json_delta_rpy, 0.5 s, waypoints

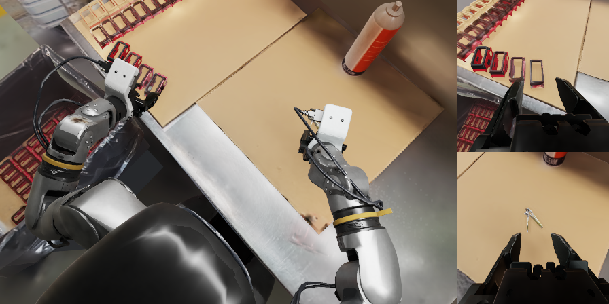R 375 26 49, 52 30 -80, 51 -86 1, 49. L 172 365 54, 72 26 -65, 35 -94 1, 49. Camera 90 7 693, 18 19 -96, 73 -68 0

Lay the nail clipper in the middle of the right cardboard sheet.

{"right": {"position": {"x": 0.0, "y": 1.9, "z": 3.0}, "rotation": {"roll": 0.8, "pitch": 0.1, "yaw": -0.1}, "grip": 0.61}, "left": {"position": {"x": 0.1, "y": 0.0, "z": -0.2}, "rotation": {"roll": 0.0, "pitch": 0.0, "yaw": 0.1}, "grip": 0.61}}
